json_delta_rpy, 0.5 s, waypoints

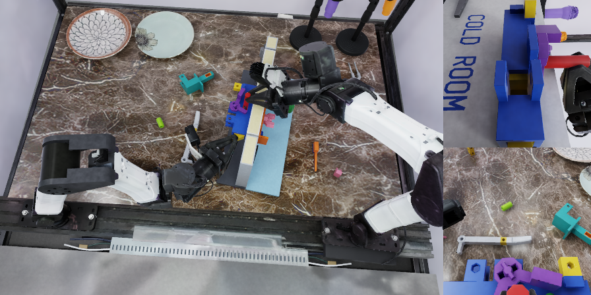R 284 -86 210, 13 85 -50, 99 -15 1, 12. L 193 -49 145, 78 -63 0, 0 0 100, 16. Camera -156 -26 926, 39 1 -92, 6 -100 2

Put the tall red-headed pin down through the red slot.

{"right": {"position": {"x": 1.5, "y": -0.6, "z": -11.9}, "rotation": {"roll": -0.4, "pitch": 0.5, "yaw": -0.4}, "grip": 0.00}, "left": {"grip": 0.00}}
